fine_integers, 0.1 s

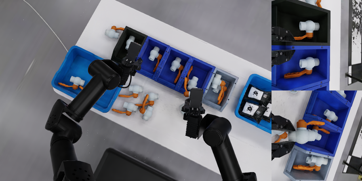R 506 -26 118, 52 6 -85, 32 -94 14, 29. L 587 308 67, 57 1 -82, 2 -100 0, 23. Camera 210 125 1410, 17 8 -98, 45 -89 0
50611,-2553,11763,29308,5447,8473,2884,58678,30759,6679,-29884,-235,-9433,2268

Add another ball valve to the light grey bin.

50797,-2727,11962,29277,5415,8520,0,58522,30681,6504,-29919,-213,-9374,0
